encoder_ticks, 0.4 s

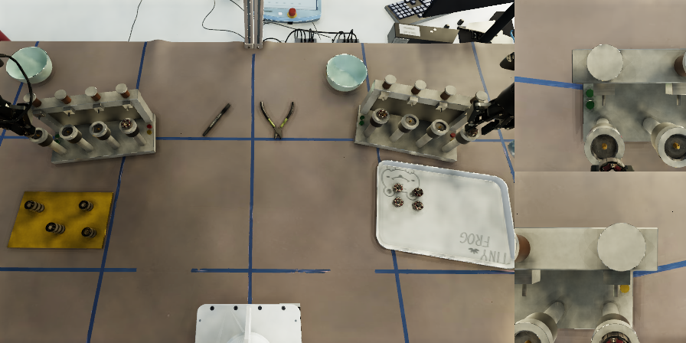R joints 69 -81 93 -82 131 41, 553 -602 152, 0 1 -100, -22 -98 0, 39. L joints -67 -99 -100 -96 -131 -40, 538 563 177, 0 0 -100, 12 -99 0, 25. Camera 186 -21 802, 35 0 -93, 0 -100 0
2838,1125,3111,1110,3539,2514,39,1289,925,916,961,559,1597,25

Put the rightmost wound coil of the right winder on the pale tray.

2834,1125,3111,1115,3531,2520,0,1427,936,793,977,624,1455,0
